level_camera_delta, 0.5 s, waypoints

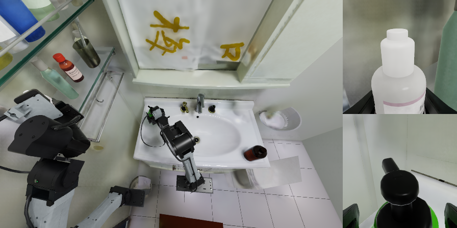R -161 716 448, -57 7 82, 82 0 57, 80. L -383 285 201, -74 -2 67, 67 2 75, 42. Camera 828, -3 86 50, 100 4 0

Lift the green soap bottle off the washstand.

R501500501500500500438 L500500500500500500478
